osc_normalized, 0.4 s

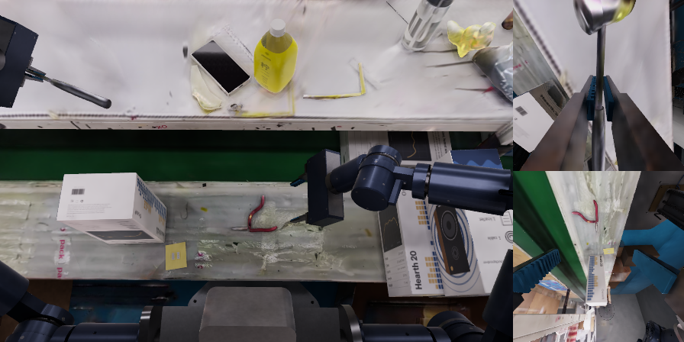R 335 -108 355, -1 46 -89, -100 3 3, 91. L 568 486 564, 42 5 -91, 85 -37 37, 9. Camera 74 -10 1261, 36 0 -93, 0 -100 0

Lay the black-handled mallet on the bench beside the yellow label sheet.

[0.000, 0.000, 0.000, 0.000, 0.000, 0.000, -1.00, -0.028, -0.314, 0.030, -0.046, -0.010, 0.038, 1.00]
